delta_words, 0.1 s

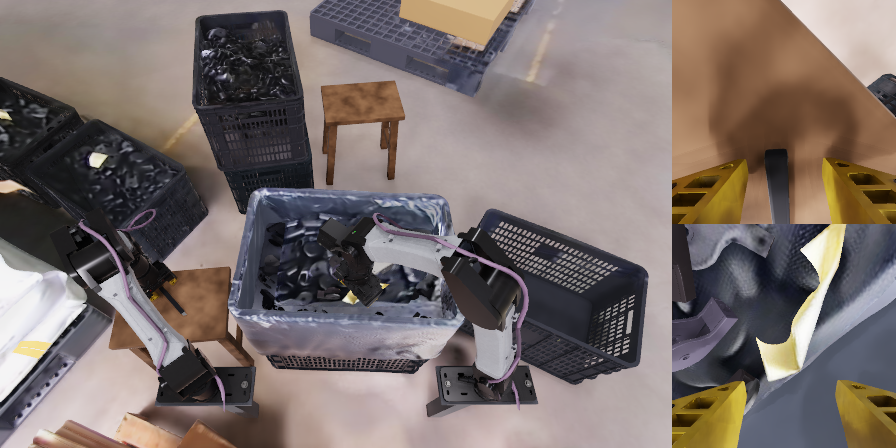R 49 880 350, -2 100 -5, 68 -3 -73, 55. L -509 1051 423, 7 100 0, 68 -5 73, 45. Camera 1464, 0 85 52, 100 0 0

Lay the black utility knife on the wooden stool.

R left 4 down 28 away 4 cw 1 tipleft 1 close 1 L right 1 up 7 near 4 tipnear 1 open 1
